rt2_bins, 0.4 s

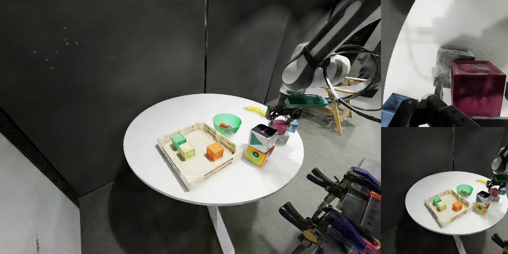R 494 -171 87, 0 0 -100, 60 80 0, 80. Camera 277 484 476, 69 -45 -57, -57 -82 -4

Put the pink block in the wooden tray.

0 128 128 130 128 128 128 181
